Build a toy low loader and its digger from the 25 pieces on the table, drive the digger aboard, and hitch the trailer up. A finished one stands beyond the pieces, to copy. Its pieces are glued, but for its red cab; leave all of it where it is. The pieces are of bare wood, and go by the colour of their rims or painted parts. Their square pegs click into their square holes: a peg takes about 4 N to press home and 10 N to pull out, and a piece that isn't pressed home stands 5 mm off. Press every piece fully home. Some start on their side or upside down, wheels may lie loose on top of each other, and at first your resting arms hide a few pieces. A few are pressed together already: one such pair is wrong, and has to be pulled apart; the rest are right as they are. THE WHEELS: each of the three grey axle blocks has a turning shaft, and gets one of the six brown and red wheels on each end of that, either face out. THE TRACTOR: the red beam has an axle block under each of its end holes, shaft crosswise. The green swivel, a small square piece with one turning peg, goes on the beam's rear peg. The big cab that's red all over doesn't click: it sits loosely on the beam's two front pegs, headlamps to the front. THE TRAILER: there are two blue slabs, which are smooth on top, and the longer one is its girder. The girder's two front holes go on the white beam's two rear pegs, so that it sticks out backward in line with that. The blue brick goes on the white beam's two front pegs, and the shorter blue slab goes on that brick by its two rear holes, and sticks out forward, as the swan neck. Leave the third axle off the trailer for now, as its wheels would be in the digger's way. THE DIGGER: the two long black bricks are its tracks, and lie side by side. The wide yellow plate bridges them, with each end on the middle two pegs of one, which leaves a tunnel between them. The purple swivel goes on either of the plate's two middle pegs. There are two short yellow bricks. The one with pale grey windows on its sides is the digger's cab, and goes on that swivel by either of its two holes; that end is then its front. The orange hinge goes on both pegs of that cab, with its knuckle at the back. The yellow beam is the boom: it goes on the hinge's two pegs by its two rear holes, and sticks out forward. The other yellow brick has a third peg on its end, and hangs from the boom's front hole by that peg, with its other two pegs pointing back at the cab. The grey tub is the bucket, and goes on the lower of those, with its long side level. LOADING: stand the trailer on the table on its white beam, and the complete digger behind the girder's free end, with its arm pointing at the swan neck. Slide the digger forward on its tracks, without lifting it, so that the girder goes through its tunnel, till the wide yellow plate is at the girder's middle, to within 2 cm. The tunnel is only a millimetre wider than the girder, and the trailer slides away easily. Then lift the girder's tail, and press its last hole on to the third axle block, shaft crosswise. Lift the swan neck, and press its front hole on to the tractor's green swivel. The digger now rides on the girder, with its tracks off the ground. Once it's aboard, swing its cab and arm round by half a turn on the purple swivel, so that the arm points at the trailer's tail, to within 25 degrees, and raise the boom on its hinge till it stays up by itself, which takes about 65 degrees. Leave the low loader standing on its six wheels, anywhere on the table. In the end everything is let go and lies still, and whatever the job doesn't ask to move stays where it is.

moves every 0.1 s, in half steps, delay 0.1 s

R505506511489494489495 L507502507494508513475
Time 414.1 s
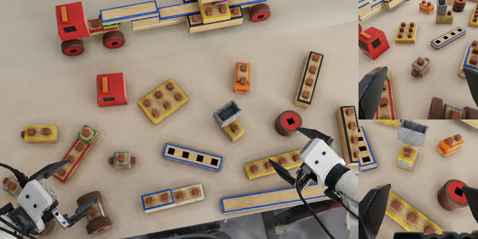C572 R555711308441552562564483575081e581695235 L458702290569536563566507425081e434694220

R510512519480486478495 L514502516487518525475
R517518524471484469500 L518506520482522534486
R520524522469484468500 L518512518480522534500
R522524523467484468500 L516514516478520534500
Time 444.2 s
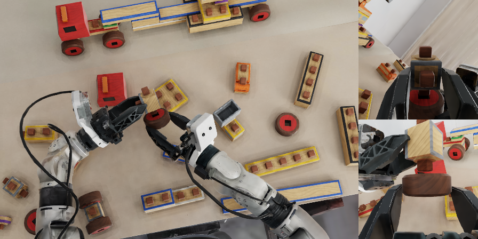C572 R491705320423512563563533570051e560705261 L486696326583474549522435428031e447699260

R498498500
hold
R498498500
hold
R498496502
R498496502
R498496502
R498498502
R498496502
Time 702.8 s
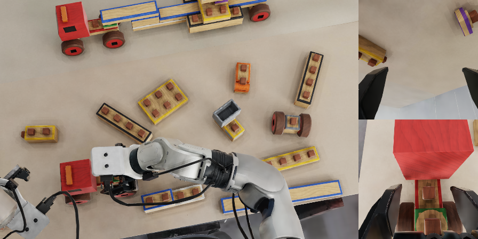C572 R462715293430571489486501599055e537685283 L418709286473592528431502427079e428655229

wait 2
R502506504502500498500
R505516509
R501518506
R500518502
R498518500
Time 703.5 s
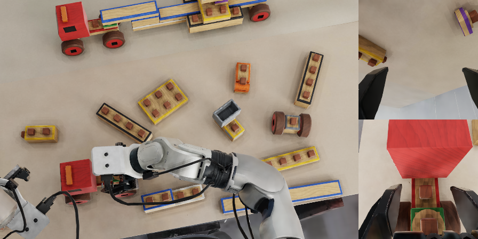C572 R462717295431571491486500599055e537686283 L418709286473592528431502427079e428655229

R494518497
R496516498
R496514500
R498510498500498498460
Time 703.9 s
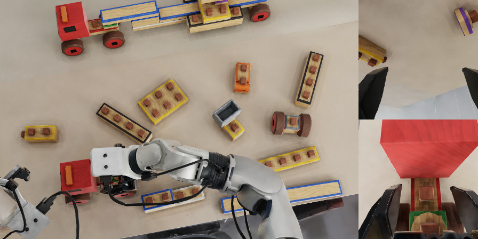C572 R462719294431571491486500599055e536687283 L418709286473592528431502427079e428655229

R500508500500500498460
R500506498500500498460
R502504500500500498470
R502504500500500498470
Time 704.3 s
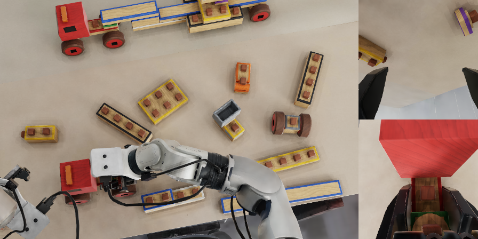C572 R461719294431572490486500599031e536686283 L418709286473592528431502427080e428655229

R502504500500500498470
R502496500
R500488500
R500462500
R500436500
R496442498
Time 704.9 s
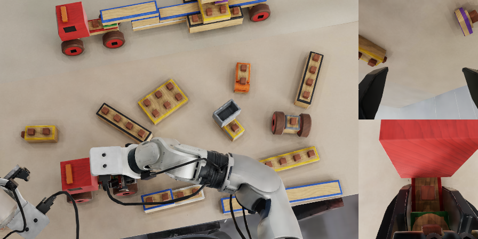C572 R462715295433574491487500599031e535685283 L418709286473592528431502427080e428655229

R494468495
R496488498
R496490498
R496490498
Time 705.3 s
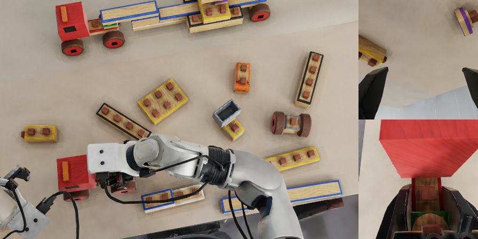C572 R462713294433574490487501599031e535683284 L418709286473592528431502427080e428655229

R494488497
R496488500
R496490500
R496490500
R496490500
R496490500
R496490500
R496490500
R509462523501510506490
R523436547501520508490
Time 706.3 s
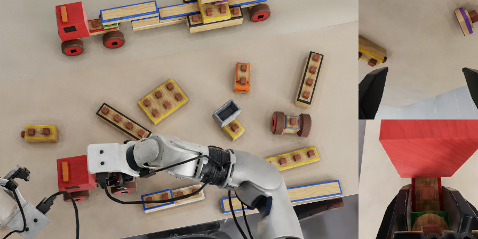C572 R462711295432573491487501599031e536682285 L418709286473592528431502427080e428655229

R533438566501530508490
R535458568501532506490
R533472564501530506490
R537476567501530506490
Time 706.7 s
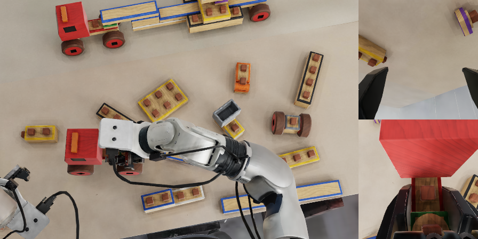C572 R468703307429570505505499600031e540679286 L418709286473592528431502427080e428655229

R540478571499532506490
R538480569500532504490
R540480569500534504490
R544478569499536506490
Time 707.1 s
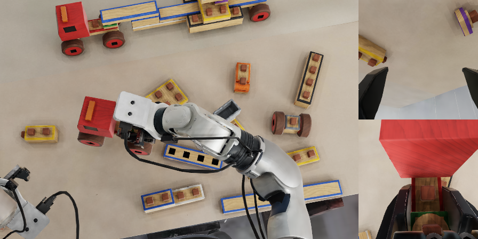C572 R475700318429569518524499597031e543678286 L418709286473592528431502427080e428655229

R541478563501532506490
R543480561502534504490
R551484562502538502490
R543488549500530502490
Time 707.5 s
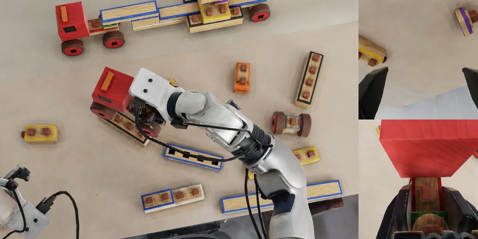C572 R483696329433567533543499590031e545678286 L418709286473592528431502427080e428655229

R549488546500532502490
R557488549500538502490
R544490537502530502490
R548490536502532500490
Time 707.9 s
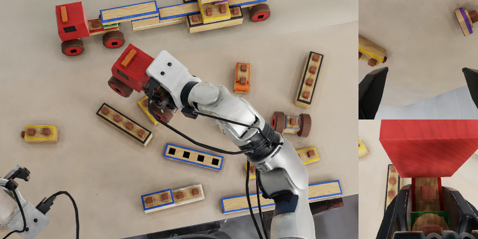C572 R491695336440566546561500579031e546678286 L418709286473592528431502427080e428655229

R556490539502536500490
R567488544502544500490
R568490540502546500490
R568492538500546500490
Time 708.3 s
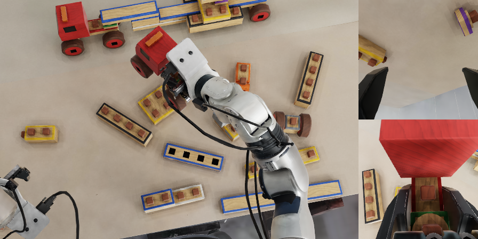C572 R501693343453565559578500563031e546679285 L418709286473592528431502427080e428655229

R570492536500546500490
R573492534500546500490
R573494530502546498490e504500500
R578496525502548498490e506502499
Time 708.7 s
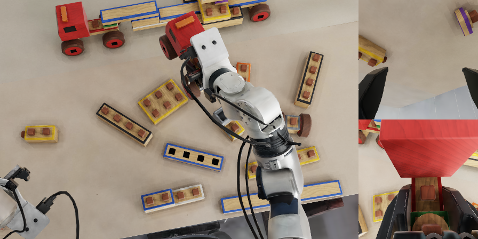C572 R514692349471566570592500538031e545681285 L418709286473592528431502427080e428655229

R572496520502546498490
R565494513502542500490
R557494509502536498490
R550496506502530498490
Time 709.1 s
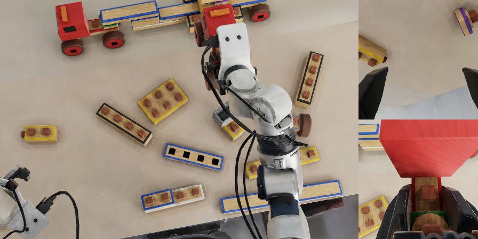C572 R526693351490566575599501512031e545682285 L418709286473592528431502427080e428655229

R528494503502516496490
R522492500502514496490
R520492500503512494490
R520494498503512494490e514500500
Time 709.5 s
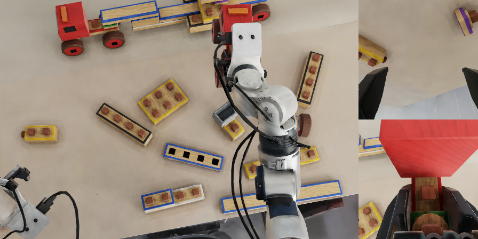C572 R531693351498566575600502501031e545683284 L418709286473592528431502427080e428655229

R518494500505510494490e516500498
R512494499504508496490
R510496499502508496490
R514494500503510494490
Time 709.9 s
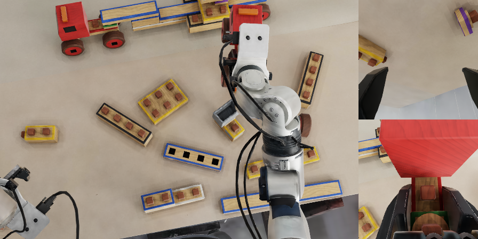C572 R535693351504566575600501494031e546684284 L418709286473592528431502427080e428655229

R510492501502508496490
R504494500
R500494500e510496499
R496494502503498494490e510496499
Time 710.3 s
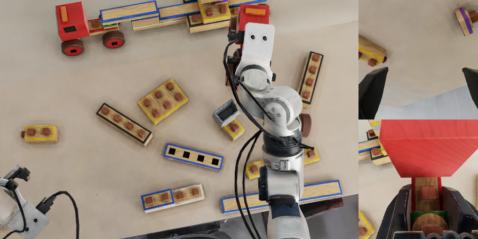C572 R537693351507566575599501489031e546684284 L418709286473592528431502427080e428655229

R494496501503496494490
R496498500503498494490
R500496500
R500492500503498494490
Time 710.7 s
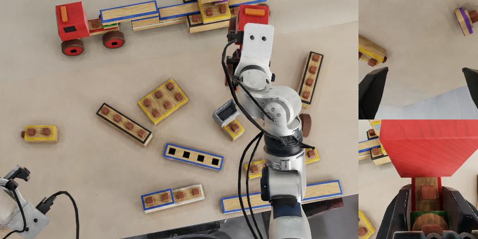C572 R537693351507566575599501489031e547684284 L418709286473592528431502427080e428655229

R498490502502498496490
R498492502503498494490
R498492502503498494490
R498490502505498494490
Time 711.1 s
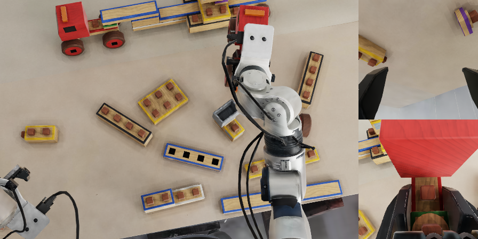C572 R537693351507566575599501490031e547684284 L418709286473592528431502427080e428655229

R500490502505498494490
R500490502505498494490
R500490502503498494490
R529494495503516494490
R555496490503532494490
R574496486502542496490
R576494484504544496490
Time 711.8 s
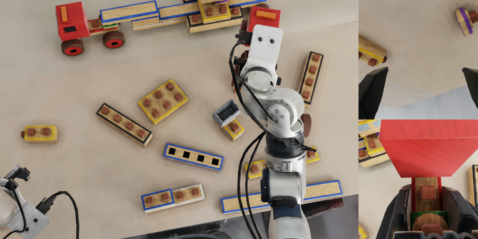C572 R545694350519566572597501474031e548686283 L418709286473592528431502427080e428655229

R577496481502544496490
R577496479503544494490
R577496475503544494490
R578500469503544494490
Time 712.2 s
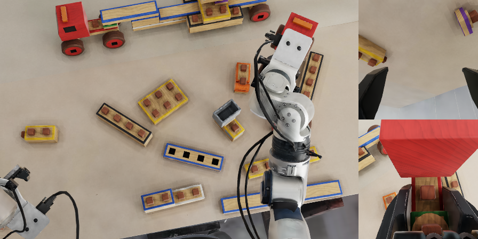C572 R558695346537567564586501449031e548688282 L418709286473592528431502427080e428655229

R551496478503530494490
R547496473501526494490e488510497
R554498468501528494490e486512496
R554500468499526492490
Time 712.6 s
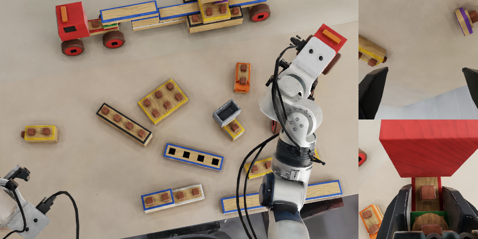C572 R568697341547568555574503433031e548691280 L418709286473592528431502427080e428655229

R559498460499528492490
R553502456499526494490
R554502454499528494490
R556502450499526494490
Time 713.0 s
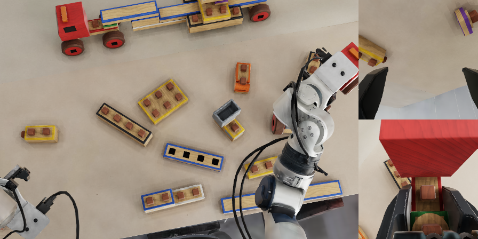C572 R578700333556570544559503420031e547693279 L418709286473592528431502427080e428655229

R558502448497526494490
R559504444497528494490
R557504444497528494490
R557506444497526494490
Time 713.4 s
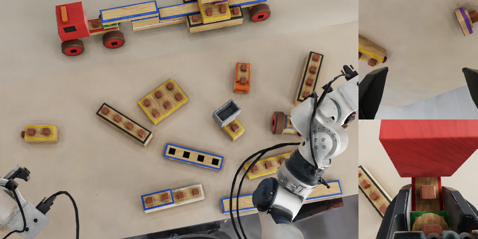C572 R589703322561572531543503410031e547696277 L418709286473592528431502427080e428655229

R556506446497526494490
R547516459497520492490
R538522470497514492490e502516486
R521510488499506490490e493508495
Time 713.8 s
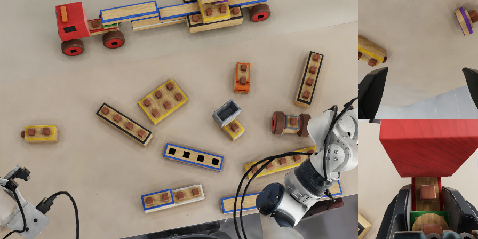C572 R597710313564574520528501404031e548698275 L418709286473592528431502427080e428655229

R510510497499500490490
R506512505499496488490
R501510510501494488490
R499504512501494488490
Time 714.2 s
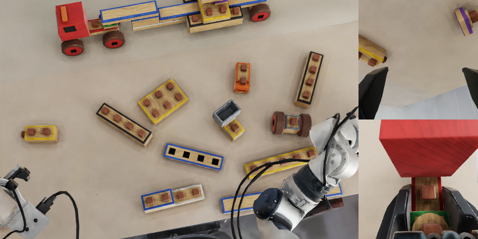C572 R599715311565575517525501403031e547701273 L418709286473592528431502427080e428655229

R496502516501494490490e488504499
R499502512499494490490e488502499
R501502508497494490490
R503492510499494490490
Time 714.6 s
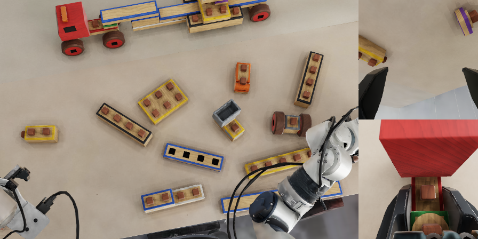C572 R598719311564574517525501403031e546702272 L418709286473592528431502427080e428655229

R499492512499494490490
R499494512499494490490
R497496512499492490490
R495500511499492492490
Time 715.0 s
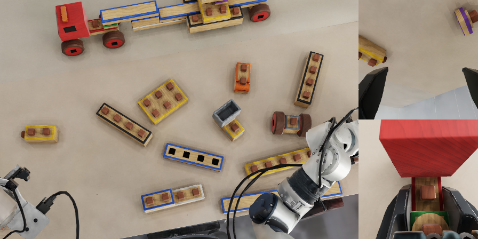C572 R599719312566573517524502403031e546702272 L418709286473592528431502427080e428655229

R493500511497492492490
R493498511497490494490
R491498509495490493490
R491498509495490493490
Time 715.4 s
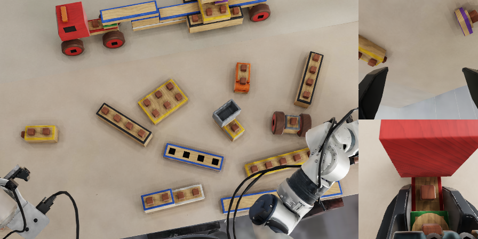C572 R599719312566573518523503403031e546703271 L418709286473592528431502427080e428655229

R491498509495490493490
R491498509495490493490
R491498509495490493490
R491498509495490493490
R493498507496492496490
R495496507
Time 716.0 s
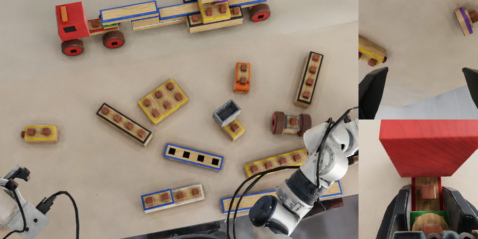C572 R599720312567572518526500403031e546703271 L418709286473592528431502427080e428655229

R495496506
R497496506
R497496506
R497496506
R498496504
R498496504
R498498504
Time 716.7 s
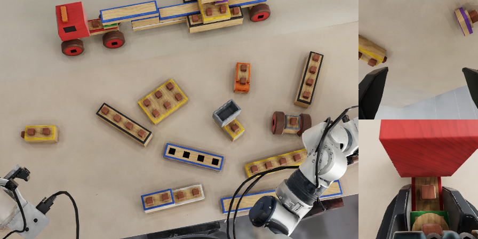C572 R599720312567572518527499404031e546703271 L418709286473592528431502427080e428655229

R500498504
R500496504
R500498504
R500498504
R500498502
R500498498500500500490
R500498500500500500517
R500498500500500500517
R500498500500500500514
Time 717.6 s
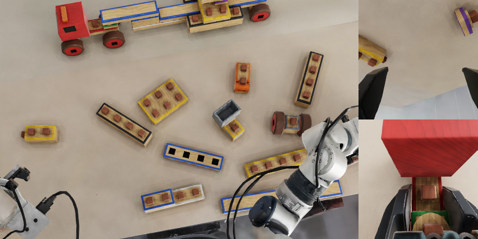C572 R598720312567572518527499404045e546703271 L418709286473592528431502427080e428655229

hold
hold
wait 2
R498490498
R494482497
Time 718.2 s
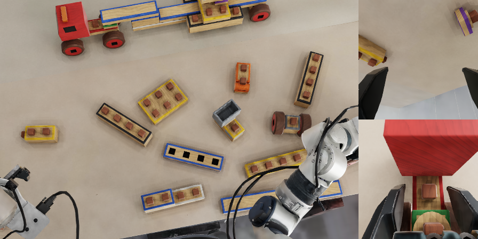C572 R598720312567572519528499404047e545703271 L418709286473592528431502427080e428655229

R489466495
R483456494
R479452494
R479454492
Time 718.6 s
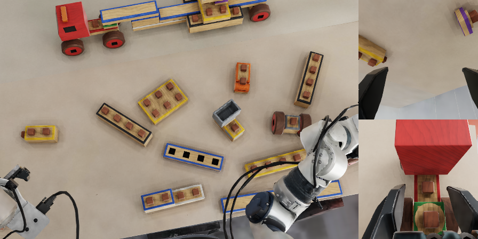C572 R595713312567572519528500404047e544701273 L418709286473592528431502427080e428655229

R489472493
R496488496e487490509
R498496500e489494507
R500496498
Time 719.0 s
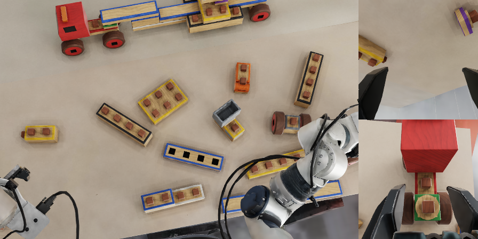C572 R593710311567572519528500404047e542699275 L418709286473592528431502427080e428655229

R502498498
hold
hold
hold
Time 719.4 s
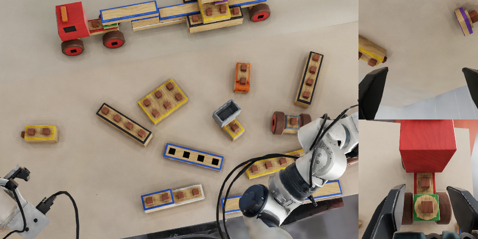C572 R594710311567572518528499404047e541699275 L418709286473592528431502427080e428655229

hold
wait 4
R493494529504484496509
R485492559507470495509
R479494576507458495505
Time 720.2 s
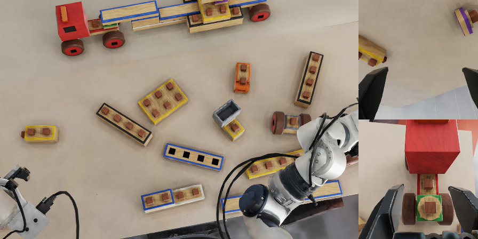C572 R593708315567570525535501406054e542699275 L418709286473592528431502427080e428655229

R477498580507456495500
R475502578507454495500
R473504575505454494500
R470510571502454496500
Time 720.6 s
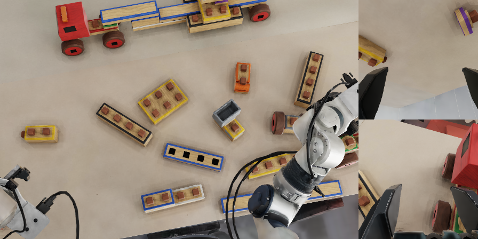C572 R589708329559566546559502419055e547698275 L418709286473592528431502427080e428655229

R466514567500456498500
R463522556496456502500
R464528548496458502500
R479524528496472502500
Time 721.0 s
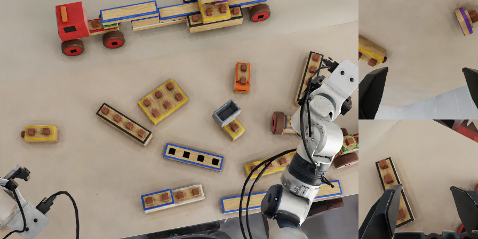C572 R582710340545566560579501439055e552697275 L418709286473592528431502427080e428655229

R482524520496476504500
R482524518495476506500
R486526517494476503500
R493518509496486504500
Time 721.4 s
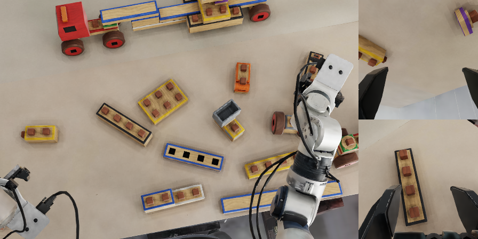C572 R578714344534569564588499453055e555696275 L418709286473592528431502427080e428655229

R495516506496490504500
R497514506498492504500
R497512506498490504500
R499510506500490504500
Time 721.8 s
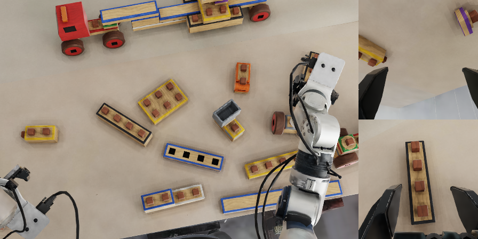C572 R576717345529571564592498461055e557695275 L418709286473592528431502427080e428655229

R500512504498492504500
R500512504498492504500
R502510504498494504500
R506500505
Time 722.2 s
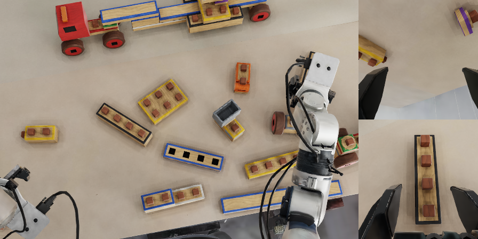C572 R574720346524573564595498468055e558694275 L418709286473592528431502427080e428655229

R508498503
R510492503504504504500
R510490501504504504500
R510490501504504502500
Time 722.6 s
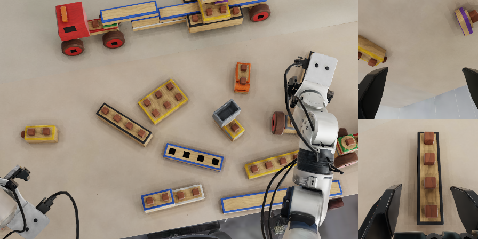C572 R574721346523574564595498469055e558694275 L418709286473592528431502427080e428655229

R510490501504504502500
R510490501506504503500
R510492501504504504500
R510492501504504504500
R510496499504506504500
